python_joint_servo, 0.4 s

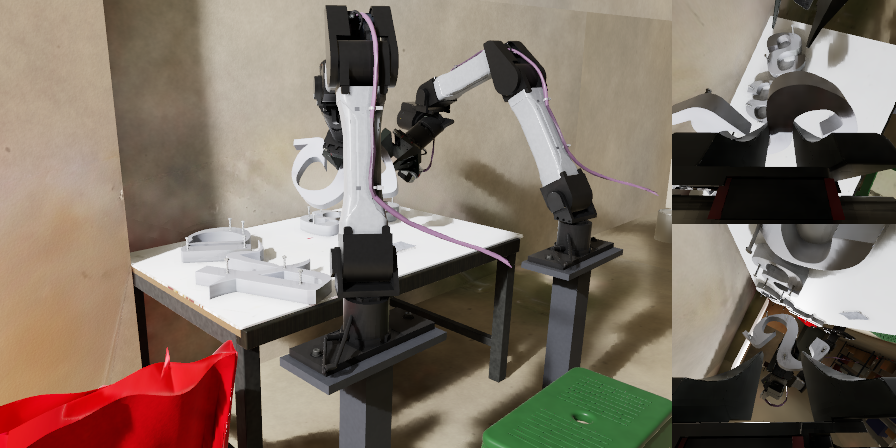R joints -7 122 98 -60 -56 64, 427 -186 151, 17 81 -56, -88 -13 -45, 59. L joints -36 104 82 -16 18 25, 381 -37 158, 41 -69 -60, -90 -40 -16, 34. Camera -538 835 378, 71 -65 -26, -67 -74 0
right.servo_j([-0.128, 2.134, 1.717, -1.045, -0.976, 1.123])
right.gripper.move(0.059)
left.servo_j([-0.630, 1.816, 1.424, -0.286, 0.318, 0.442])
left.gripper.move(0.034)

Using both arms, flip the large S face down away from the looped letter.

right.servo_j([-0.079, 2.130, 1.717, -1.026, -0.979, 1.127])
left.servo_j([-0.653, 1.745, 1.296, 0.027, 0.385, 0.276])
left.gripper.move(0.018)
